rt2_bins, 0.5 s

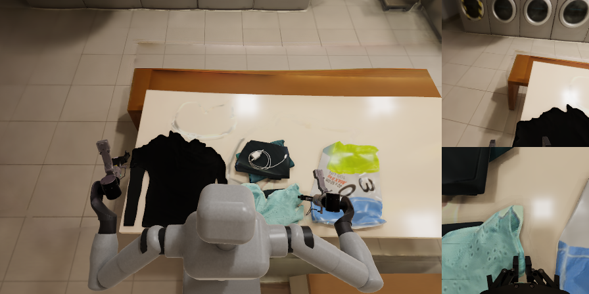R 285 -431 55, 39 18 -90, -1 -98 -20, 9. L 422 491 291, 82 21 -52, 25 -97 0, 71. Camera -139 27 1406, 47 -2 -88, -1 -100 1

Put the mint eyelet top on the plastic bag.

0 123 132 206 140 116 125 255 128 128 128 128 128 128 0
